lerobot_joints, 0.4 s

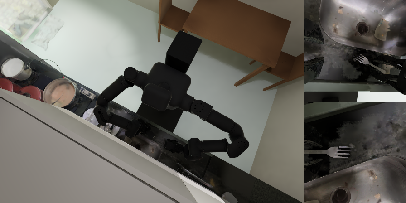R joints 101 -155 -69 -114 -104 50 -39, 254 2 13, 7 20 -98, 95 -32 0, 25. L joints -82 88 -109 -140 39 38 -28, 273 200 100, 8 -46 -88, -99 -17 0, 29. Camera 280 71 1357, -22 -12 -97, -47 88 0
{"right_j1.pos": 101.0, "right_j2.pos": -155.4, "right_j3.pos": -68.7, "right_j4.pos": -113.9, "right_j5.pos": -104.0, "right_j6.pos": 49.9, "right_j7.pos": -38.8, "right_grip.pos": 26, "left_j1.pos": -82.3, "left_j2.pos": 87.8, "left_j3.pos": -108.8, "left_j4.pos": -140.4, "left_j5.pos": 38.7, "left_j6.pos": 38.5, "left_j7.pos": -27.9, "left_grip.pos": 30}

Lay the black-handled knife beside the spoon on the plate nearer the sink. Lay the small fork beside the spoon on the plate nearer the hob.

{"right_j1.pos": 101.2, "right_j2.pos": -155.3, "right_j3.pos": -68.6, "right_j4.pos": -113.9, "right_j5.pos": -103.7, "right_j6.pos": 49.7, "right_j7.pos": -38.5, "right_grip.pos": 0, "left_j1.pos": -82.3, "left_j2.pos": 87.8, "left_j3.pos": -108.8, "left_j4.pos": -140.4, "left_j5.pos": 38.7, "left_j6.pos": 38.5, "left_j7.pos": -27.9, "left_grip.pos": 32}
